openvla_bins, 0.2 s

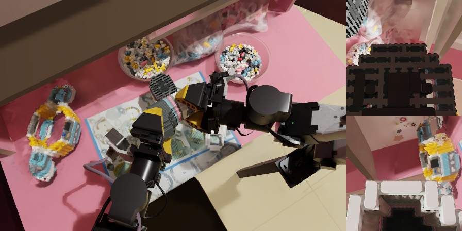R 22 -24 564, -95 -17 26, 14 49 86, 62. L -27 19 541, 28 -85 45, -12 -49 -86, 93. Camera 728, 0 -28 -96

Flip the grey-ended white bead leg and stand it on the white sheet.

121 127 125 136 133 127 123 124 142 119 131 129 128 254
